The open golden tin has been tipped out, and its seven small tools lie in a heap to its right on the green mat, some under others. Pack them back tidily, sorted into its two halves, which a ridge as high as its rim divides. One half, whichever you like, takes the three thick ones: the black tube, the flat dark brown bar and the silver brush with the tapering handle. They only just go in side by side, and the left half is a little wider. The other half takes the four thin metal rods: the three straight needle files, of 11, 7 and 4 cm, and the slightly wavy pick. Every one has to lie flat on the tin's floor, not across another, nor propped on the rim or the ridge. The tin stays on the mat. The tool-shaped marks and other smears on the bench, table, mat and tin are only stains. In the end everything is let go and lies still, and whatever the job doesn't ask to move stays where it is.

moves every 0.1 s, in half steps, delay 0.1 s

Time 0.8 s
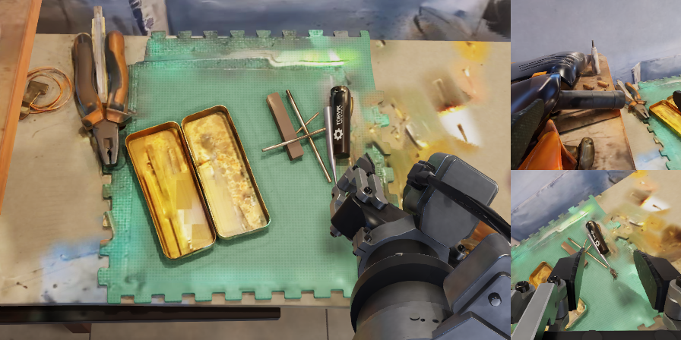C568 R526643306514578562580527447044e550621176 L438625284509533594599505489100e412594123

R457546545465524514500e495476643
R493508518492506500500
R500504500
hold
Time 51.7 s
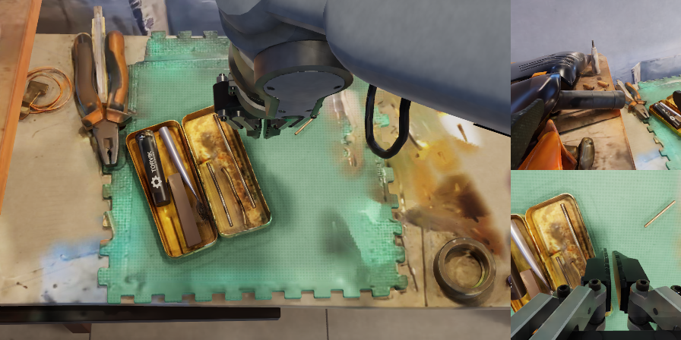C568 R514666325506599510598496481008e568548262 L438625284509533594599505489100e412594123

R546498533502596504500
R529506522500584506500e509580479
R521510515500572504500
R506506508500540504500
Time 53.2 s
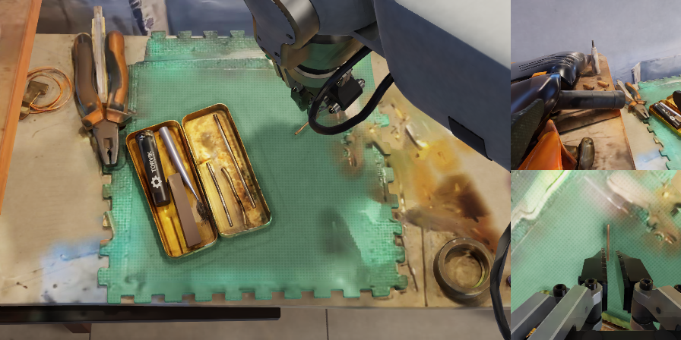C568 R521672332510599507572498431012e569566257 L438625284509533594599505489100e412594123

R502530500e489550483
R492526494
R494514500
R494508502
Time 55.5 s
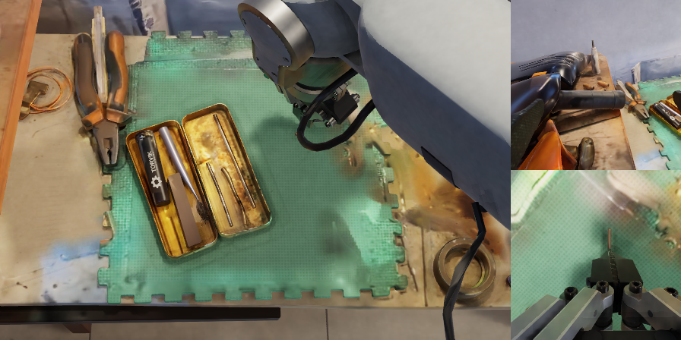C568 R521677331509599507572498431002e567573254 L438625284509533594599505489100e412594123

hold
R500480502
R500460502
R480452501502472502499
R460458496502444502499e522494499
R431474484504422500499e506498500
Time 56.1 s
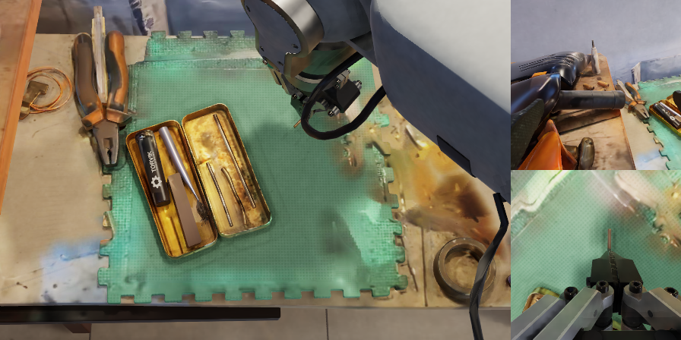C568 R518669331508599509584498446002e569571255 L438625284509533594599505489100e412594123

R406486478502412500499
R406498476502404500499
R417500481504404500499
R447508485504420498499
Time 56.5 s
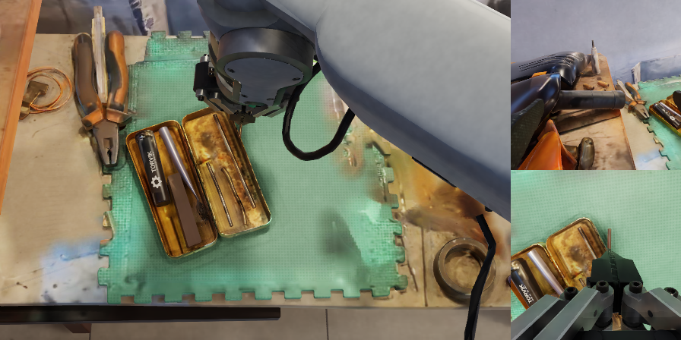C568 R499669324496599513599502516002e566562258 L438625284509533594599505489100e412594123

R467508490504432496499
R506502506506460492499e452394533
R531500514503486490499
R521500511
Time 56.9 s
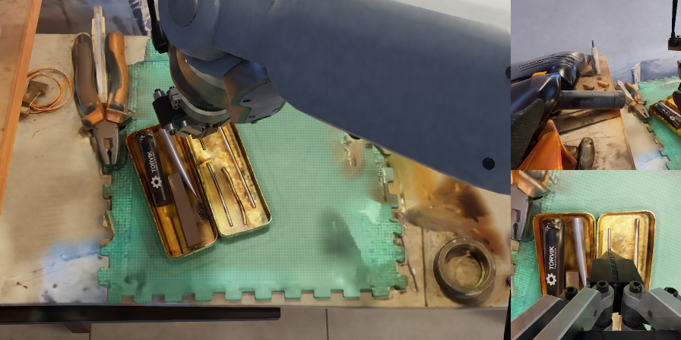C568 R497670323495599513592499538002e561550263 L438625284509533594599505489100e412594123

hold
hold
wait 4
R498508500
R496516502502498500499
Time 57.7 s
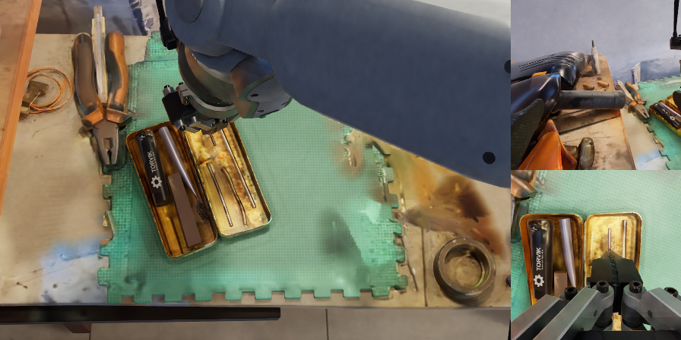C568 R497670323496599513592499539002e560550263 L438625284509533594599505489100e412594123

R498526500
R500532498
R502526500
R502518500e486500501
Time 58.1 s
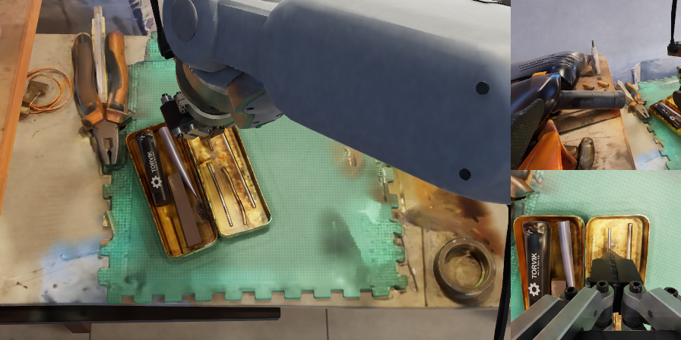C568 R497675323496599514592498540002e558552263 L438625284509533594599505489100e412594123

R502508502e488494503
R504500502
hold
hold
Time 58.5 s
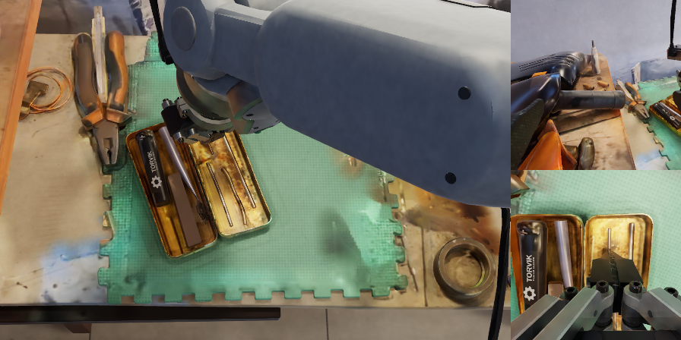C568 R497676323496599514592498540002e557552263 L438625284509533594599505489100e412594123

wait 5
R500500500500500500514
R500500500500500500507
R500500500500500500505
hold
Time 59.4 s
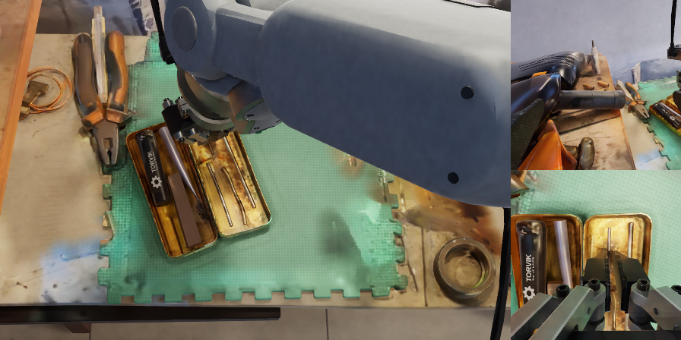C568 R497676323496599514592498540007e557551263 L438625284509533594599505489100e412594123

hold
hold
R500478500
R500456500
R499430488506500504500
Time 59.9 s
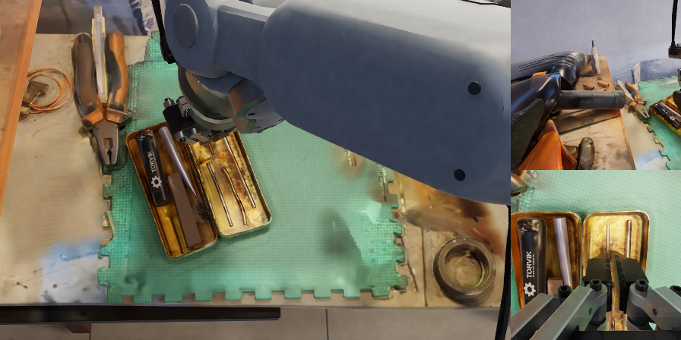C568 R498672323496599514592498539007e561548263 L438625284509533594599505489100e412594123

R500420472512500505500
R506406434514498507500
R506398407517496509500
R510402391519494511500
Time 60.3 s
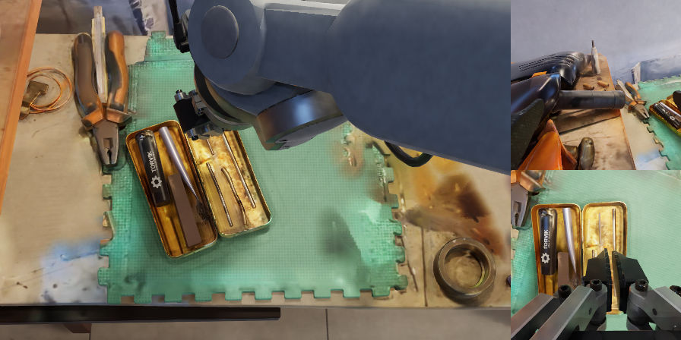C568 R502652313492596528593497537007e578534260 L438625284509533594599505489100e412594123

R509412385519494511500
R506444401517496509500
R505474422512496505500
R503496454506496502500e527512486
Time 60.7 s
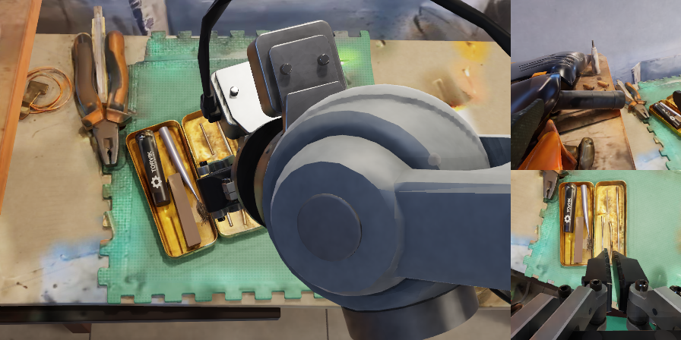C568 R504643298487592538593497537007e591528255 L438625284509533594599505489100e412594123

R499498482e514512493
R496500496
R496498500
hold
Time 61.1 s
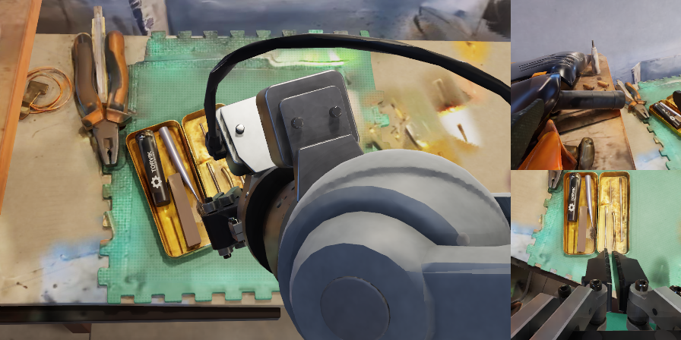C568 R505643295487591539592497538007e594529254 L438625284509533594599505489100e412594123

hold
hold
hold
hold
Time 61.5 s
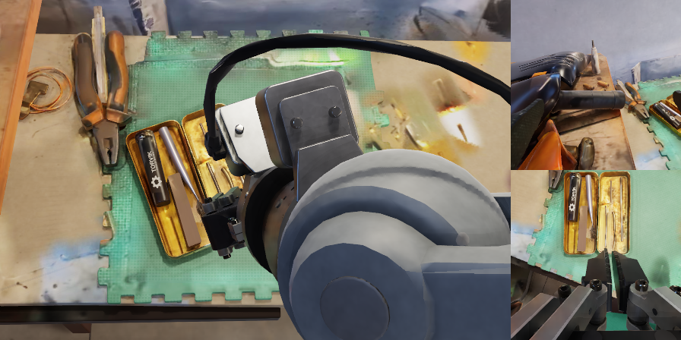C568 R504642295487591539592497538007e594529254 L438625284509533594599505489100e412594123

hold
hold
hold
hold
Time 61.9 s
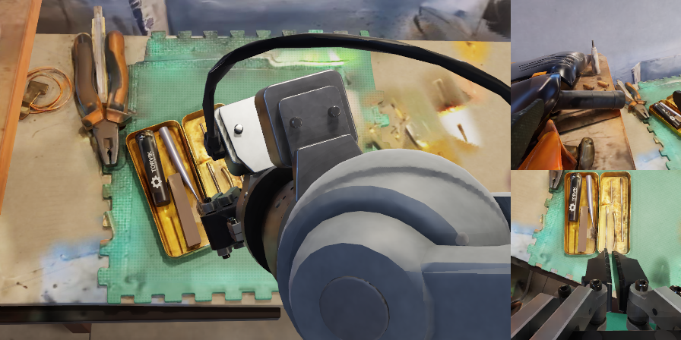C568 R504642295487591539592497538007e594529254 L438625284509533594599505489100e412594123

hold
hold
hold
hold
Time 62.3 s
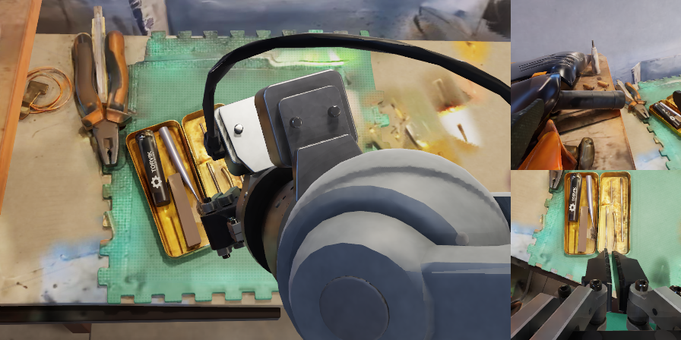C568 R504642295487591539592497538007e594529254 L438625284509533594599505489100e412594123

done
